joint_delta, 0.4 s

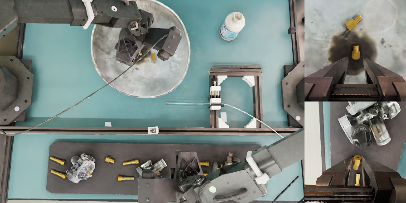R joints 32 23 3 -7 54 36, -238 -55 49, 1 19 -98, 100 1 1, 13. L joints 18 23 11 -2 56 43, 130 65 32, -1 -1 -100, -92 40 0, 26. Camera -164 11 793, 18 1 -98, 2 -100 0

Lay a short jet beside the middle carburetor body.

R499516499499484502487 L495516504499480501501
